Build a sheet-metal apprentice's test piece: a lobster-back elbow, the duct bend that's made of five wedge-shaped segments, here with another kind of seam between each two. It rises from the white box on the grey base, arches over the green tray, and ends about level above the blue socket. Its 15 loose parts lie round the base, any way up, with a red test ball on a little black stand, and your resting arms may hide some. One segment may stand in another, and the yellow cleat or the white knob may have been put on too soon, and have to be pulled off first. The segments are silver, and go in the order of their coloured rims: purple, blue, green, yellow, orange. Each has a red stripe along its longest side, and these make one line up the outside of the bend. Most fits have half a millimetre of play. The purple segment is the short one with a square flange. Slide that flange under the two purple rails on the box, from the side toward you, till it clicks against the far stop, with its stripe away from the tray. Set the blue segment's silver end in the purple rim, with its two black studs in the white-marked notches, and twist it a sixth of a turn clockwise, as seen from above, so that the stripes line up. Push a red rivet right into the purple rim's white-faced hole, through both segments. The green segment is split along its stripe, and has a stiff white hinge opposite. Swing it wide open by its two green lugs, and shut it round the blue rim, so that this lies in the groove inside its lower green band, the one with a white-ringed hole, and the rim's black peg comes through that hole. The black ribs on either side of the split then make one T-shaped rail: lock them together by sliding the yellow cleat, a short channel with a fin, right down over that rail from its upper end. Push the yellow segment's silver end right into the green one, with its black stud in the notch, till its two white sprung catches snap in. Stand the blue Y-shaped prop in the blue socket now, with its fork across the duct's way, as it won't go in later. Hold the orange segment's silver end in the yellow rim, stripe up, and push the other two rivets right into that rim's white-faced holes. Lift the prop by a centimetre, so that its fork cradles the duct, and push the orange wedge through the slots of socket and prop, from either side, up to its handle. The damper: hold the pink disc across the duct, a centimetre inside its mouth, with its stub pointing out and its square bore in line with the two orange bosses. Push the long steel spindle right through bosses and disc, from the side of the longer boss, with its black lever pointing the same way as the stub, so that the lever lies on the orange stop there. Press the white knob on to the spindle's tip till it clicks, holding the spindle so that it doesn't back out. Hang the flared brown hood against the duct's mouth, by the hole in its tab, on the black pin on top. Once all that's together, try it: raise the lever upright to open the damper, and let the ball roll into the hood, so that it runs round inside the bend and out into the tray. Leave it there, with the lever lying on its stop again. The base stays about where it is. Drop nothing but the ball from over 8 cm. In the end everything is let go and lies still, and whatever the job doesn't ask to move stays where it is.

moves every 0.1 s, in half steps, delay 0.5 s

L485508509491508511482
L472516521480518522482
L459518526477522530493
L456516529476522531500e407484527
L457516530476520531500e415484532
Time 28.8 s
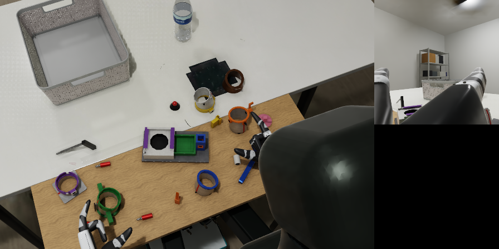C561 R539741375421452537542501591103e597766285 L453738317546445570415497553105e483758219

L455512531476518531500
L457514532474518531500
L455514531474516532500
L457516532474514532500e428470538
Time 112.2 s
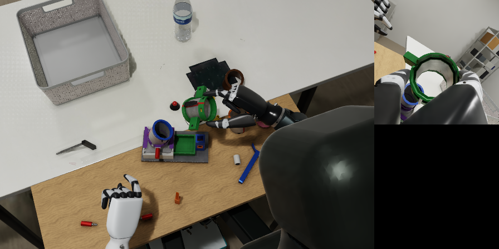C561 R514717378401502489490439579062e603753331 L462734337491527596548417528030e465756228

L557482525510522513500
L556480527510522513500
L563480530509524515500
L556482527509522515500
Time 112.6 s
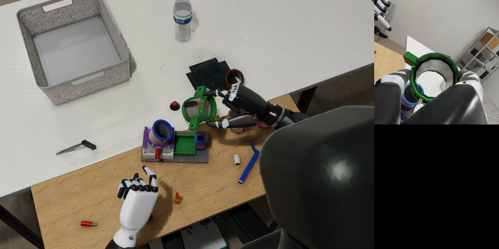C561 R514717378401502489490439579062e603753331 L473731342503521598559420515030e462757235

L554480526509522515500
L552482526509522515500
L550482525510522513500
L532486517505514509500
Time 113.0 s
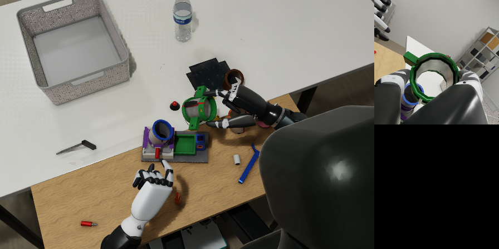C561 R514717378401502489490439579062e603753331 L484728347517517597567426501030e459756243

L525490519504508506500
L522492520504506506500
L522492520503506503500
L520492515503506503500
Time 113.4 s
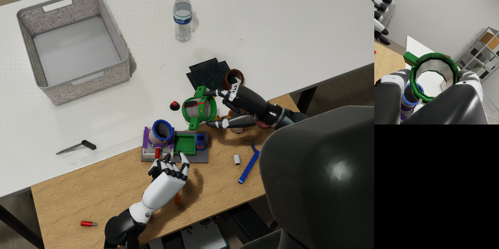C561 R514717378401502489490439579062e603753331 L495725352531513594573433485030e457755254

L517494511503506503500
L514496512503506503500
L514496512503504503500
L514496512500504504500
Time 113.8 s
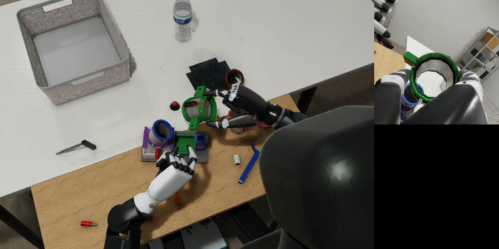C561 R514717378401502489490439579062e603753331 L498723355535512593574435481030e456754260

L513496510
L508498506
L506500502
hold
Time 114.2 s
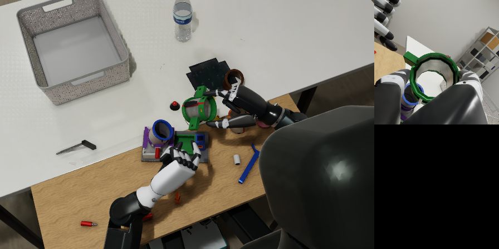C561 R514717378401502489490439579062e603753331 L500722357537512592574437478030e456753264

hold
hold
hold
hold
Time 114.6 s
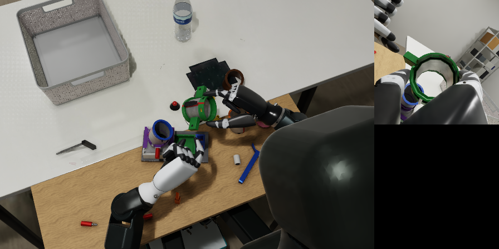C561 R514717378401502489490439579062e603753331 L502722358539512591574437477030e456753266

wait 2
L503500514503502499500
L506500528
L509496532501504498500
L510492528
L508494523
L506496511
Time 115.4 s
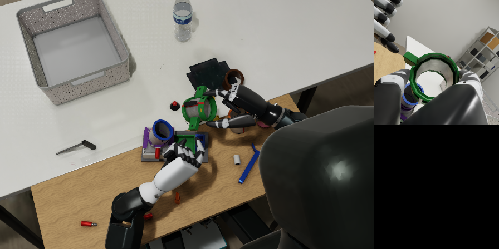C561 R514717378401502489490439579062e603753331 L502723360539513591575438477030e457753267

L505496509
L504496510503502497500
L504496512
L505496513e495490517
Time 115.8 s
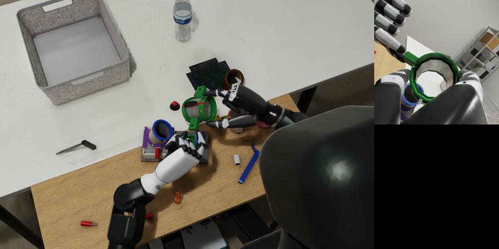C561 R514717378401502489490439579062e603753331 L503723365540513591574437477030e458752272

L504494512e491490516
L501496507
L497496503
hold
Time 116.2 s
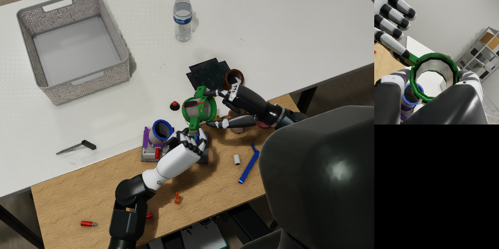C561 R514717378401502489490439579062e603753331 L504723367540512591574437476031e458752275

hold
L498498499500502500465
L498500499500502500465
L500500500500500500482
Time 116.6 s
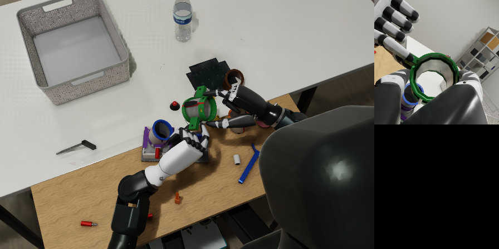C561 R514717378401502489490439579062e603753331 L506722369541511590573437474031e458751277

L500500500500500500482
L500500500500500500482
hold
hold
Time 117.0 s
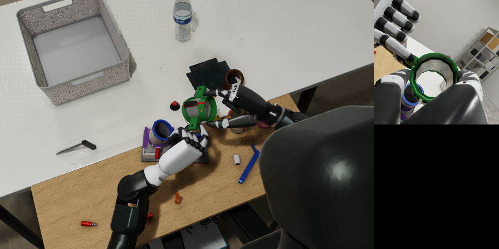C561 R514717378401502489490439579062e603753331 L505722369541511590573437474023e458750277

hold
hold
R500500500500500500519
R500500500500500500519
R500500500500500500517
R500502500498500499506
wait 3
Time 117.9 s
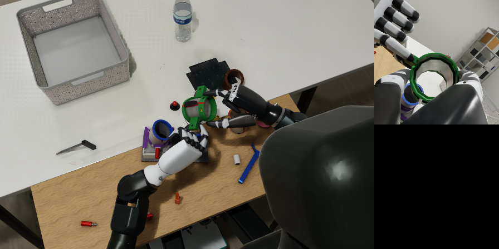C561 R514716378401502489490439579067e603753331 L505722369541511590573437474023e458750277

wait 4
L479482487501502503490
L459464474500504506490
L441454469501502509490
L438454466501502513490
L440456462501504518490
L446460467501504518490e419440476
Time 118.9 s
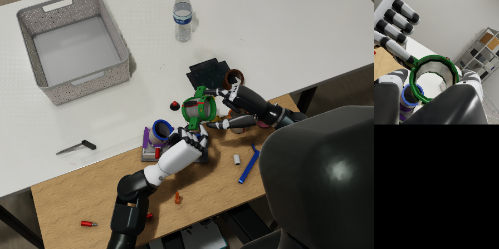C561 R514716378401501489490439579069e603753331 L505722369542512590573437475023e457750277

L452470463501506524490e413428475
L459478457499508534490
L487506464496510535490
L514526476497510533490
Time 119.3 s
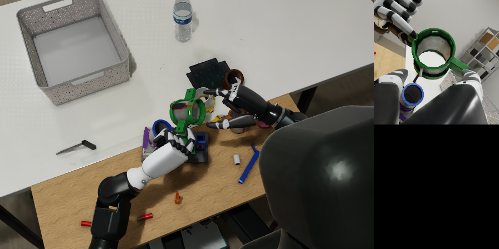C561 R514716378401501489490439579070e603753331 L495714362544516588576442473023e445743272

L538542492499508523490e483472510
L543540500499506513490e493484517
L536534506500504511490
L529524508501504507490
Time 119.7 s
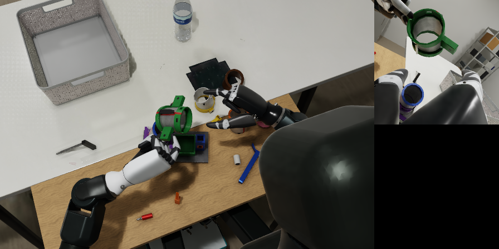C561 R514716378401501489490439579070e603753331 L487711355544525586584456469023e433733269

L517510507
R510494497 L508502506
R517490496 L501498503e492488503
R519490495 L499496502e490484503
